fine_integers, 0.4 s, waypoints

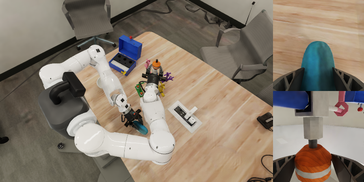R 550 11 335, 76 65 1, -65 76 0, 53. L 277 -175 70, 14 -70 -70, -98 -22 2, 39. Camera 44 -447 1146, 31 41 -86, 79 -61 0
54952,1070,33535,-5492,14919,5582,5277,27698,-17541,6958,19622,-15608,8138,3884

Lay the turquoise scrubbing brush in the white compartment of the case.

54950,1071,33540,-5488,14911,5595,4607,27811,-17495,7854,19661,-15572,8182,3215
